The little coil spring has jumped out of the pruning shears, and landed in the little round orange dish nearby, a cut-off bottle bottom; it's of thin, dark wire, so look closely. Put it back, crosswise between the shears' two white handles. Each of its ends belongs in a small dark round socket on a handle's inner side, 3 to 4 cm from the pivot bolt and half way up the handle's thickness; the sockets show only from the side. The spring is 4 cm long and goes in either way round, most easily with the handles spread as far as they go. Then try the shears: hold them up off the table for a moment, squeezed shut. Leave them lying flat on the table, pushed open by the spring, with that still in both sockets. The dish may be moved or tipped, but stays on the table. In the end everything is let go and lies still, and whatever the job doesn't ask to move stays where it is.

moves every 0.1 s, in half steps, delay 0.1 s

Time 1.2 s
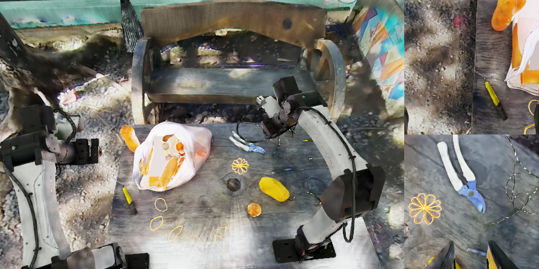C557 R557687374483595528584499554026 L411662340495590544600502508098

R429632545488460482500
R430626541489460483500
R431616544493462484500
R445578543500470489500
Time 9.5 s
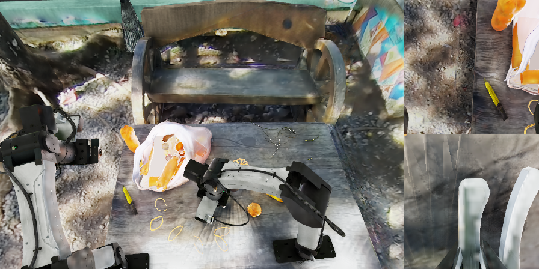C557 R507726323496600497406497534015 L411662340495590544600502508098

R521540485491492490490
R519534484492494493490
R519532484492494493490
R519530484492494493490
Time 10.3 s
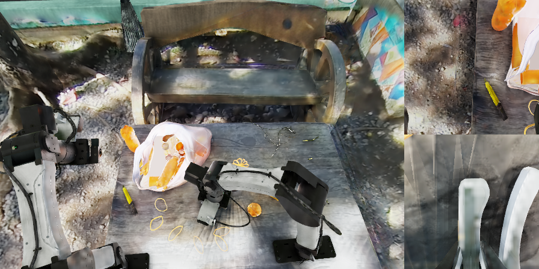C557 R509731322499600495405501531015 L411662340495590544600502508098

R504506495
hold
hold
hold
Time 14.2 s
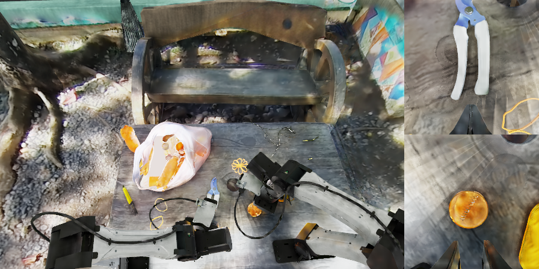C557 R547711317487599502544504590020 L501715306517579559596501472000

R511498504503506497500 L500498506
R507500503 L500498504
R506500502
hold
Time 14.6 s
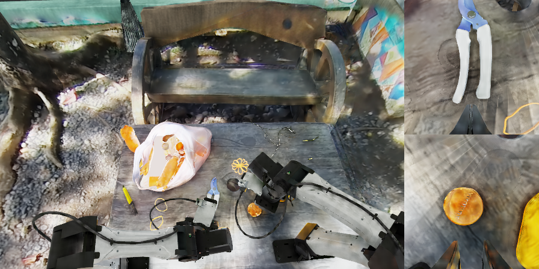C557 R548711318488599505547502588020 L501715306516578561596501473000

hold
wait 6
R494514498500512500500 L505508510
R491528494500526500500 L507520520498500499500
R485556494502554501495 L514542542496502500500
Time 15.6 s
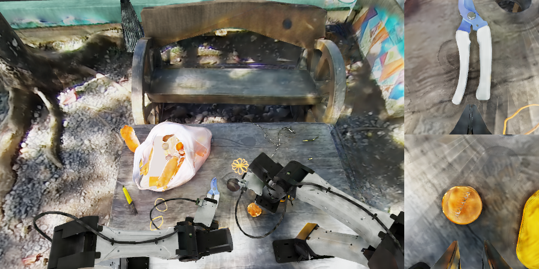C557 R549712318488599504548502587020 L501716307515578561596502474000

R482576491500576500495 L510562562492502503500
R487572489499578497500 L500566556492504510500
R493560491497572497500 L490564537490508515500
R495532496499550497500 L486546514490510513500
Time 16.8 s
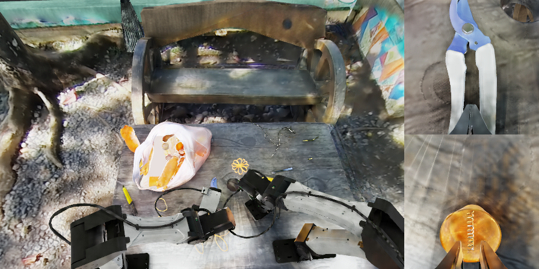C557 R546726316493599509584501555015 L505726318515580558596501473000

hold
hold
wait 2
R499510502 L501508498
R497518501502502501500 L501516496
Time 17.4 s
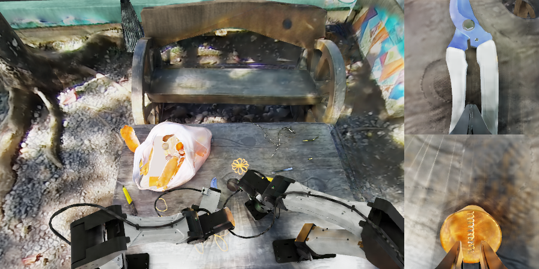C557 R545726316493599510584501555015 L505727317516581557596501473000

R503528499 L501524498
R509532495 L499530497
R509526495 L497528497
R509520495 L496524499
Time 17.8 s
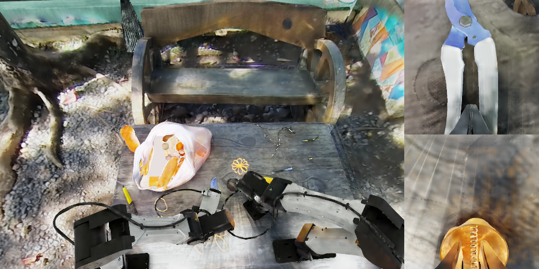C557 R544730317492599511584501554015 L505730318516580557596500473000

R508512497 L496516499
R508508497 L498510499
R505506498 L497508497
R505506498 L497508497
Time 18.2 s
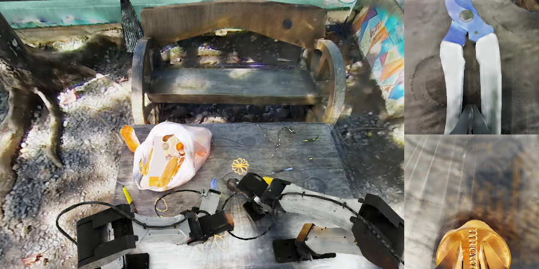C557 R545731317492599511584501554015 L505731318516580558596500473000

R505504498 L497508497
R505504498 L499508497
R505504498 L499506497501500503517
R505504498 L501506498499500502517
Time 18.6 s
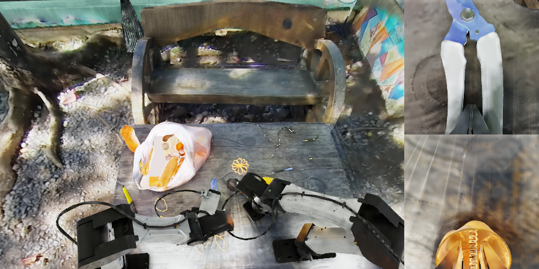C557 R545732317492599511584500554015 L505731318516580558596501473003

R505502498 L501506496500502500529
R505502498 L505506493498502499518
R505502498 L504506491496502499526
R505502498 L504506491494502500518
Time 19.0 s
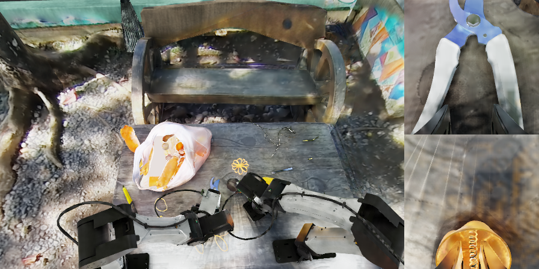C557 R545732317492599511584500554015 L504731319514578560597502474038

R503502497498500499485 L504508489494502500526
R503502497498500499485 L504506491494502500518
R505504498 L504506489494502500526
R505502498 L503500493498500499518
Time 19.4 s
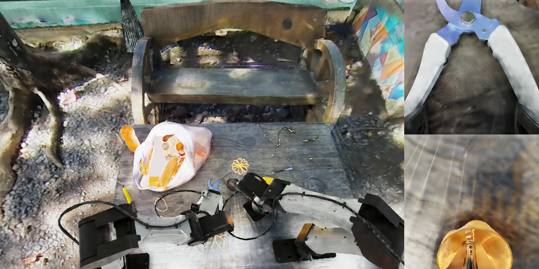C557 R545732317492599511584501554005 L504732318515580559596502473073

R505502498 L503496497501500498509
R503502497 L503496499
R503498499 L503496499
R502494501502500501496 L503496499
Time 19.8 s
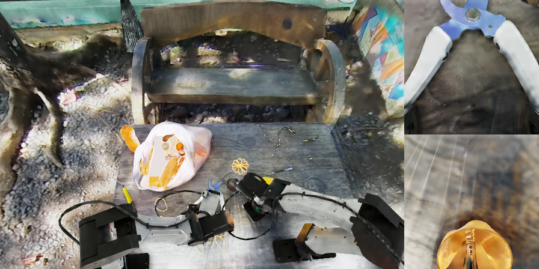C557 R545732317492599511584501554005 L504732318515580558596501474084

R499486502505500504496 L502486501500502500490
R497480501508500507496 L499476502500502500489
R494470504509500510496 L502468507524502492494
R486460508510500513496 L506460513550502483500
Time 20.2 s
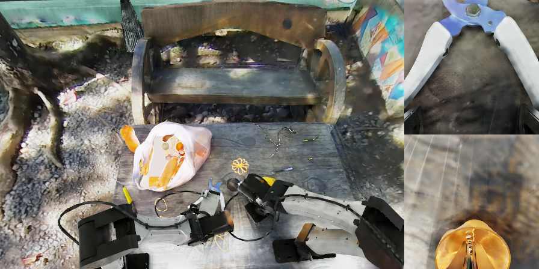C557 R546731315492599511584500554005 L505732317516580557596500473075

R480454513509500514496 L499458519569502482500
R480450513510500513496 L485456526578498488500
R476456516510500513496 L478462528559494497500
R470460522509500514496 L466480525538490513500
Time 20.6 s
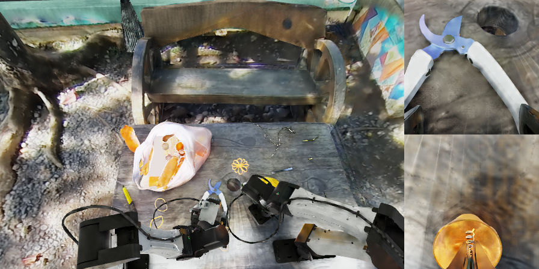C557 R548729314492599511584500554005 L509729317532560573594490467075

R467462524509500514496 L470486522522490515500
R468464522509500514496 L480482518516490508500
R468464522509500514496 L486484514513492505500
R468464522510500513496 L489486513512492503500
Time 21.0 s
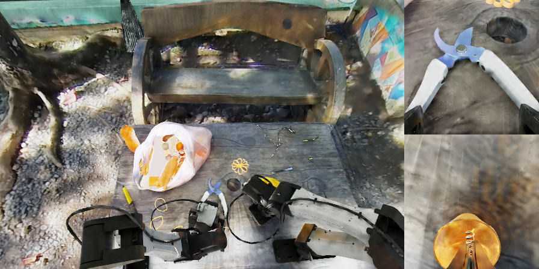C557 R548728314492599512584500554005 L507728318528552581595498468075

R472470517508500512496 L489488511507494503500
R484482509504500506496 L493492506506496502500
R492492503 L497496503
R495496502 L499496502
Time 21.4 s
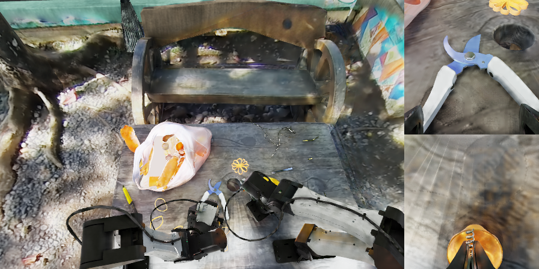C557 R545725317487598516584502554005 L505727320525549583595501470075

hold
hold
hold
R488500502496488505496 L506500502498496499519
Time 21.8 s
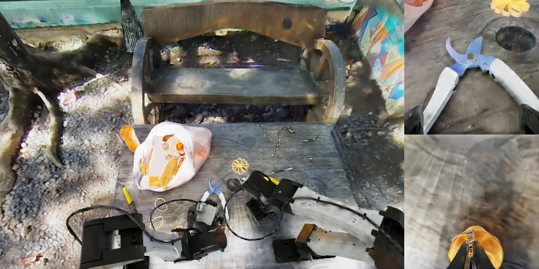C557 R545724317487598516584503554005 L505726320525548584596501471075

R478500506493478508496 L509502506499492497519
R453502511483452515496 L514498508500490496514
R435504513477430521496 L520494510501488492506
R418504511470410522496 L516494508499490491500
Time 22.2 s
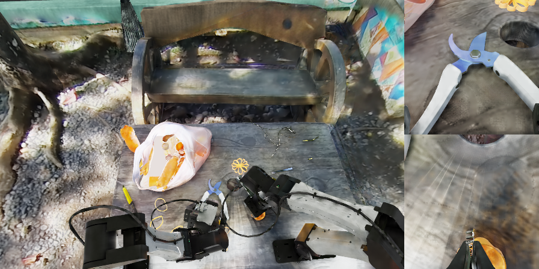C557 R541724320482598511578507562005 L505728320521550584596505473097

R411502508466400525496 L512494507499492491500
R403504505468396522496 L510498506499494491500
R404506503473394519496 L510502506501496492500
R400508504483394517496 L512510503501496492500
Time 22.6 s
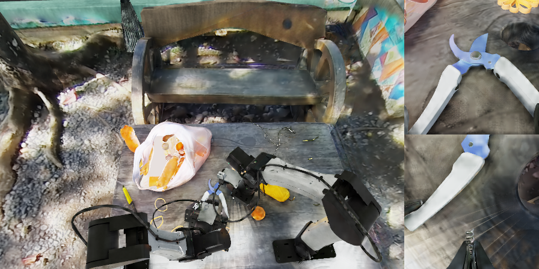C557 R528725325477596485545524586005 L505728321520550585597504475098

R399510505490396515496 L509514499500496494500
R408516500493404512496 L505520498500496494500
R422522502494416509496 L505520493498498493500
R452524496493440506496 L505520493496498494500
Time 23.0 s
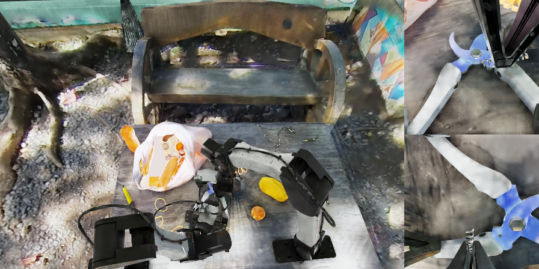C557 R512726328486594471500530595005 L505729321519547586597504477098

R474524494494460504496 L505520493494500493500
R493520491493476502496 L505520493491500494500
R499514491494486500496 L503520493491502494500
R503514488494490500496 L506520491491502494500
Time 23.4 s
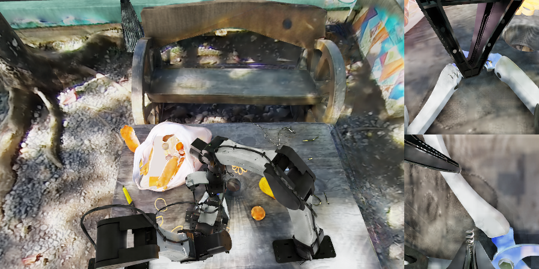C557 R507727329490594468482530594005 L505729321518546587597504478098

R503512488494492500496 L504520491491502494500
R503512488494492500496 L503520493491502494500
R503512488494494500496 L503520493491502496500
R502510490494494500496 L503520493490504498500
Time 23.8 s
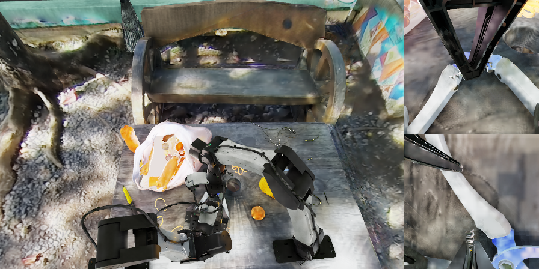C557 R507728329490594467480530593005 L505729321518545588598503479098

R502508490 L503520493490504498500
R499504491 L503520493490504498500
R498500495 L503520493490504498500
R500500496 L503520493490504498500
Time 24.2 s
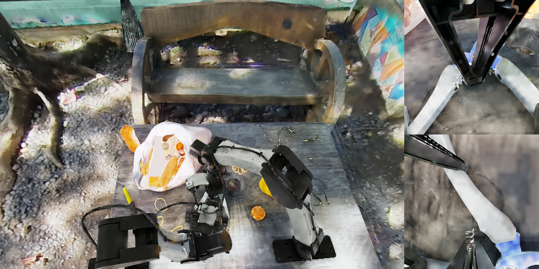C557 R507729328492593466478532592005 L505729321518545588598503479098

L503520493492504499500
L503520493492504499500
L503520493491504501500
L503520493489504500500
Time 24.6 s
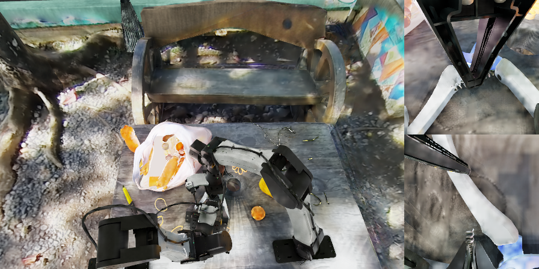C557 R507729328491593465477533592005 L505729321518544588598502479098

L504520491489504500500
L501508496494502500500
L502494501498500499500
L502484501
L502474501
L504474500
L508474501
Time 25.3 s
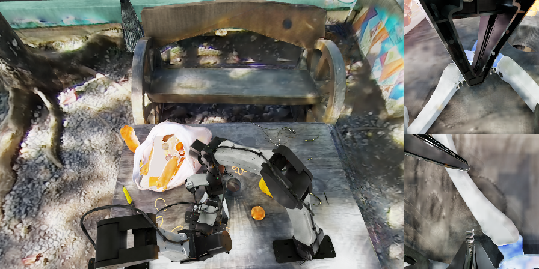C557 R507729328491593465478533592005 L504729321517546587598504479098

L507476503504500495500
L507474505504500495500
L507474505504500495500
L507476505504500495500
L507476505
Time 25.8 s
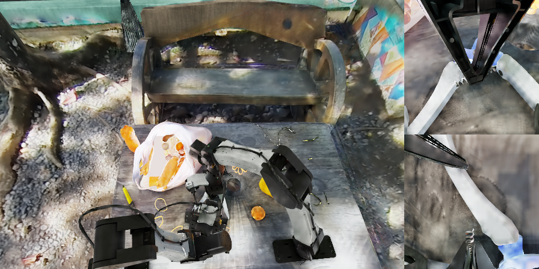C557 R507729328491593465478533592005 L505729320518547586598503478098

L502478505
L502482505505498498500
L500488504
L499490504
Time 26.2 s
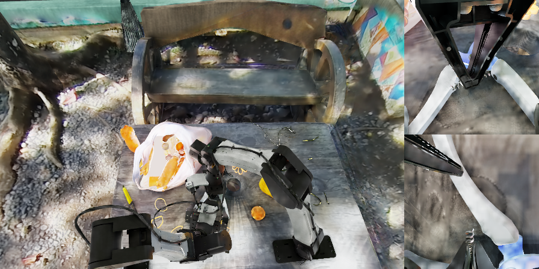C557 R507729328491593465478533592005 L505727320519547586598501478098

L499492504
L500492504
L500494504
L501496503
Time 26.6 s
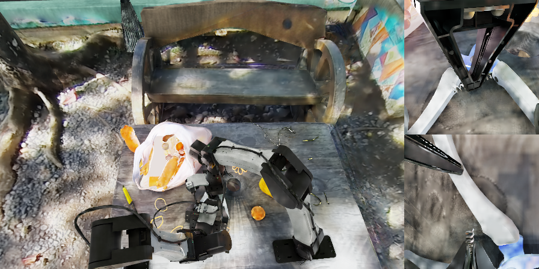C557 R507729328491593465478533592005 L505727321519546587598501478098

hold
hold
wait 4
L504502501497500501500
L507502505494500500500
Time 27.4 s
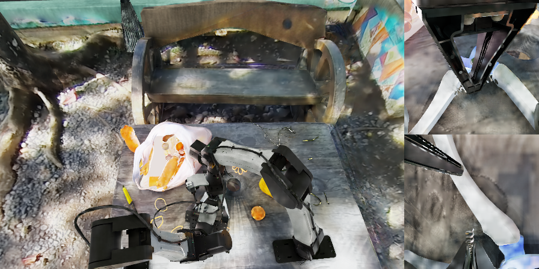C557 R507729328491593465478533592005 L505726321518545587598502479098

L507504503493500502500
L504508501491500501500
L502510501492500499500
L502512501492500499500
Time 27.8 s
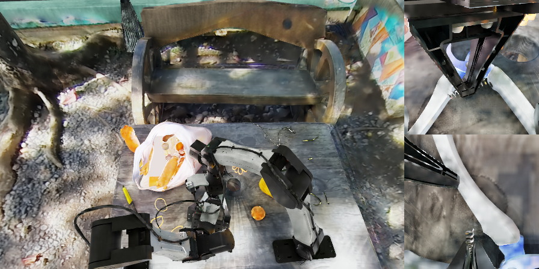C557 R507729328491593465478533592005 L507725321518546587598503478098

L499516502493498497500
L499518502494498498500
L496528500494498500500
L494536498494498500500
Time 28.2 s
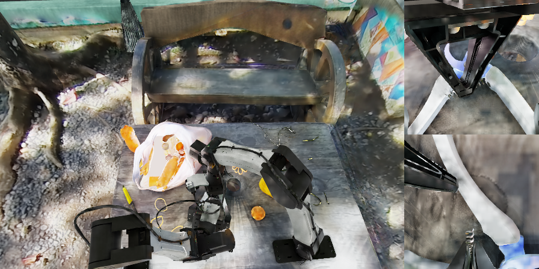C557 R507729328491593465478533592005 L507725321519546587598502478098

L491544496494498500500
L488548493493498502500
L486542492494500504500
L484538492494500504500
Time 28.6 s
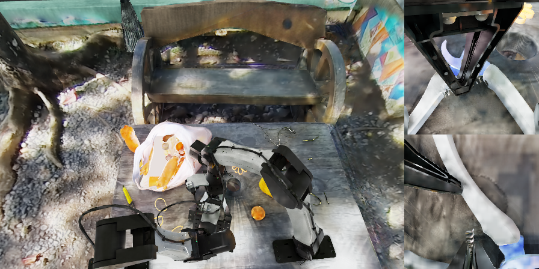C557 R507729328491593465478533592005 L508727321519546587598500479098

L483534493494500504500
L481534495493500506500
L481536495493500506500
L481536493493500506500
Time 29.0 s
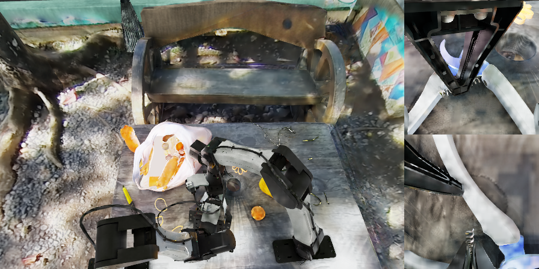C557 R507729328491593465478533592005 L508727321519546587598499479098

L483530493495500507500
L488526493494500504500
L487524495494500504500
L487524495494502504500
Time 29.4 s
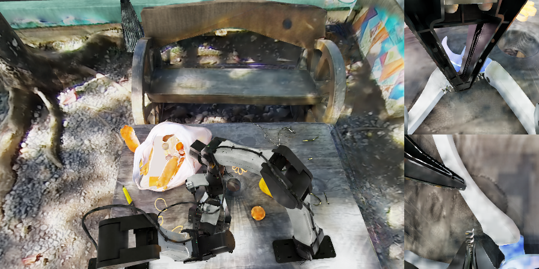C557 R507729328491593465478533592005 L508728321519546587598499479098

L487522495494502504500
L487524495493502506500
L487524495493502508500
L487524495493502508500
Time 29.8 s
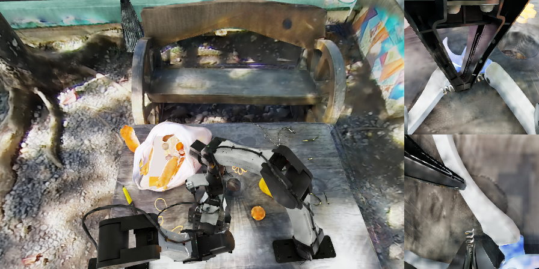C557 R507729328491593464478533592005 L508728321519545587598498480098

L487524495493502506500
L490522494493502506500
L487524495493502508500
R503500497501498498496 L487524495493502508500
R509500495501494498496 L490522494493502506500
R508502497 L490522494493502506500
R504500500 L489522496493502506500
R501504503501496498496 L489522496493502506500
R500510500 L487524495493502508500
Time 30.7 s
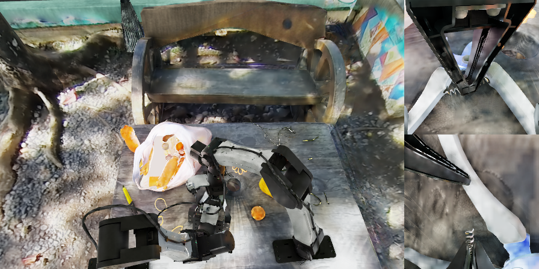C557 R508729327493593464477534591005 L508728321519545587598498480098

R497516501500496496496 L487524495493502508500
R497516503 L487524495493502506500
R495510507 L490522494493502506500
R494502509 L487524495493502508500
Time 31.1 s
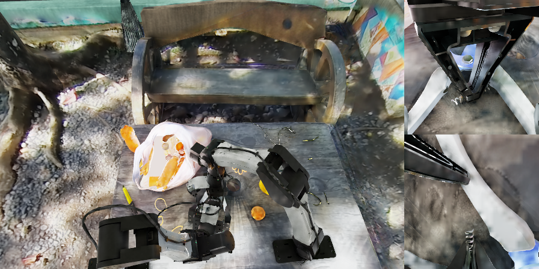C557 R509732326495592462478537590005 L508728321519545587598498480098

R495498513504500501496 L487524495493502508500
R496498516 L489522496493502506500
R497498518504508501496 L490522494493502506500
R495496519504512501496 L487524495493502508500
R495496517504512501496 L487524495493502508500
R496496516504510501496 L490522494493502506500
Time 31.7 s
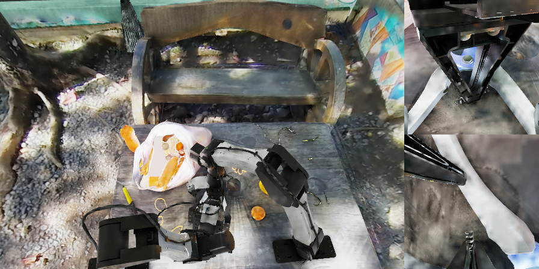C557 R509733326495592461479537591005 L508728321519545587598498480098

R497496514504506501496 L490522494493502506500
R497496514504506501496 L489522496493502506500
R497496514504506501496 L489524496493502506500
R497496512 L487524495493502508500
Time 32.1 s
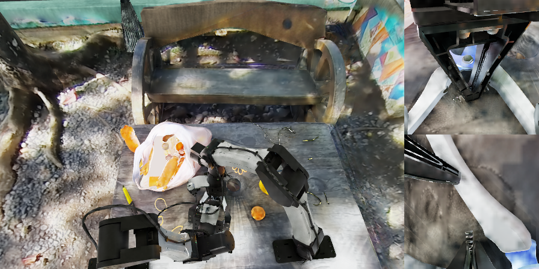C557 R509733327495592461481537591005 L508728321519545587598498480098

R498496510 L488524493493502508500
R497496507 L487524495493502508500
R497496507 L490522494493502506500
R498496506 L490522494493502506500
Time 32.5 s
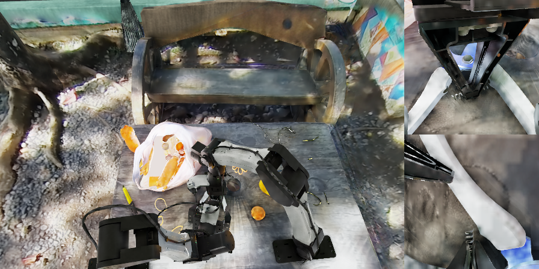C557 R509733327494592461483537591005 L508728321519545587598498480098

R498496506 L489522496493502506500
R496496505 L489522496493502506500
R496496505 L487524495493502508500
R499496504 L487524495493502508500
R499496502 L490524494493502506500
R497496501 L490522494493502506500
R497496501 L487524495493502508500
R498496499 L487524495493502508500
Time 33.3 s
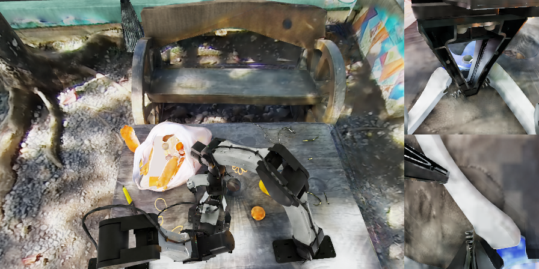C557 R508733328494592463483536592005 L508728321519545587598498480098

R499496497 L490524494493502506500
R499496497 L490522494493502506500
R499496497 L487524495493502508500
R499496497 L487524495493502508500
R498496499 L490522494493502506500
R498496499 L490522494493502506500
R496496499 L489522496493502506500
R494496498 L489522496493502506500
R493496497 L487524495493502508500
R491496494 L487524495493502508500
R493496495 L487524495493502508500
R494496498 L490522494493502506500
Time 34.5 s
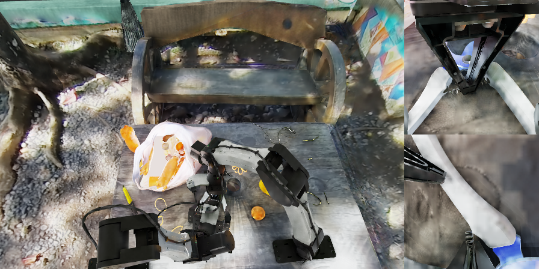C557 R508732329494593463483535592005 L508728321519545587598498480098

R494496498 L490522494493502506500
R495498496 L489522496493502506500
R497498497 L490524494493502506500
R497498497 L487524495493502508500
R497498497 L487524495493502508500
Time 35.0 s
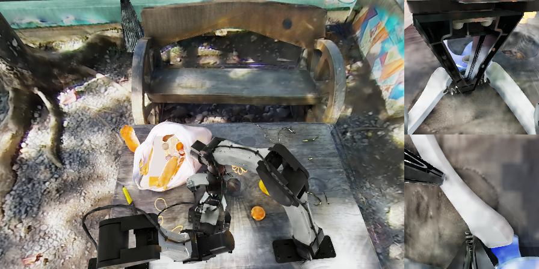C557 R508732329493593464483535592005 L508728321519545587598498480098

R497498497 L487524495493502508500
R498498495 L490522494493502506500
R497500497 L490522494493502506500
R497500497 L489524496493502506500
R499498497 L489522496493502506500
L487524495493502508500
L487524495493502508500
R503500499500506500496 L488524493493502508500
R506502500500512500496 L490524494493502506500
R508502501498520499496 L489522496493502506500
R513504501498524499496 L489522496493502506500
